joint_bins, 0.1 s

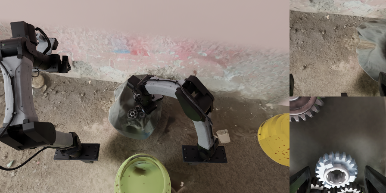R joints 51 118 80 -52 0 102, 236 -20 16, 0 0 -100, -78 -62 0, 63. L joints 14 78 97 -83 7 12, 281 357 307, 46 -1 -89, 0 -100 1, 98. Camera -171 -13 886, 49 0 -87, 2 -100 1

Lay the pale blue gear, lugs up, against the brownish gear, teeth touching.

128 128 128 128 128 128 156 128 128 128 128 128 128 255
